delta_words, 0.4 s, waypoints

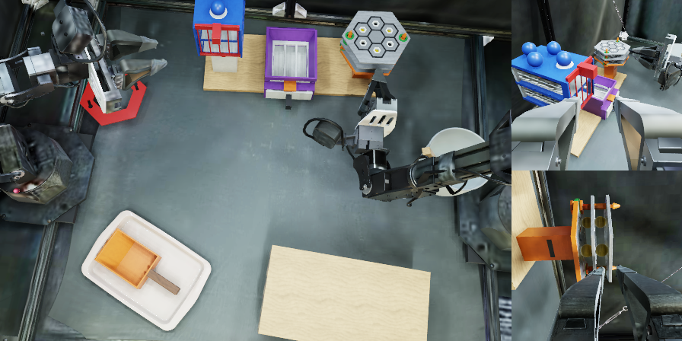R 243 779 427, 5 1 100, 1 -100 0, 8. L -151 646 393, 87 27 40, 42 0 -91, 30. Camera 916, 1 96 30, 100 -1 0

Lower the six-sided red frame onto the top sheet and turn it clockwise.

R right 1 up 5 near 19 tipaway 0 close 1 L right 0 open 1
